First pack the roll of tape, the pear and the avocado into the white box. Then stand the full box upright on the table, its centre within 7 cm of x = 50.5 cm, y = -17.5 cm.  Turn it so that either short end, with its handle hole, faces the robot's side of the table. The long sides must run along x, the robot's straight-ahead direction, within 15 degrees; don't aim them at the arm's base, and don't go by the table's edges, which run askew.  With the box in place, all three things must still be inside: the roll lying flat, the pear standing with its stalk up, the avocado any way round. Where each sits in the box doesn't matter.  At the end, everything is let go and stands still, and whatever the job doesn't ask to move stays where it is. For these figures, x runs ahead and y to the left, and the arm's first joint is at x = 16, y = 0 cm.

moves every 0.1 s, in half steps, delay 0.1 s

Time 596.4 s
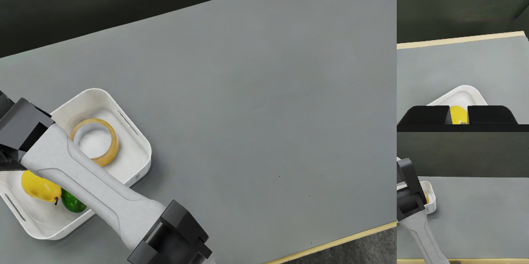C571 R417721313441581499484490598000

R521506492502494494537
R552516480506484487523
R580516469510476480500
R607512461520464473500
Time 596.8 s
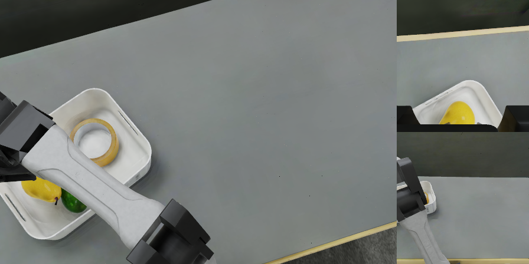C571 R421726311446584495478492597038

R624504461530456469500
R628504462536450469500
R625508466538448469500
R612512472535456473500
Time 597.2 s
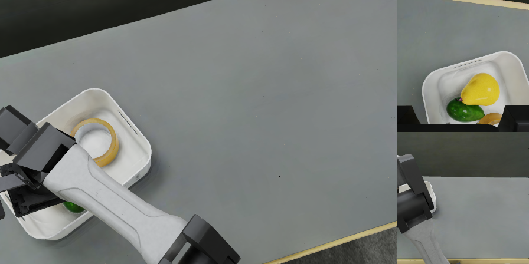C571 R439731302463592493456489589037

R599510481531464478500
R571504492525474486500
R551498498521482492500
R530492503516490496500
